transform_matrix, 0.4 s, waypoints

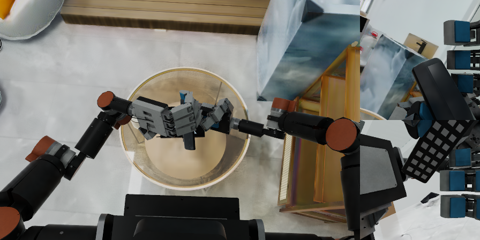R 376 -22 338, -84 48 27, -15 -68 72, 23, tips -99 -61 139, -101 -114 137, -62 -109 118, -37 -126 116. L 435 -13 382, 73 -62 -30, -17 -58 79, 26, tips -100 62 138, -98 113 134, -66 119 126, -33 121 110. Camera 57 -5 1236, 37 2 -93, 3 -100 -1
right matrix: -0.525 -0.154 -0.837 0.376 -0.558 -0.680 0.475 -0.022 -0.643 0.716 0.271 0.338; gripper: 0.023; thumb: -0.099 -0.061 0.139; index: -0.101 -0.114 0.137; middle: -0.062 -0.109 0.118; ring: -0.037 -0.126 0.116
left matrix: 0.666 -0.173 0.725 0.435 0.524 -0.583 -0.621 -0.013 0.530 0.794 -0.298 0.382; gripper: 0.026; thumb: -0.100 0.062 0.138; index: -0.098 0.113 0.134; middle: -0.066 0.119 0.126; ring: -0.033 0.121 0.110

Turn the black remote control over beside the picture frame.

right matrix: -0.355 -0.280 -0.892 0.384 -0.617 -0.647 0.449 -0.029 -0.703 0.709 0.057 0.332; gripper: 0.022; ring: -0.038 -0.126 0.116
left matrix: 0.524 -0.309 0.794 0.431 0.585 -0.546 -0.599 -0.014 0.619 0.778 -0.105 0.385; gripper: 0.024; middle: -0.065 0.119 0.126
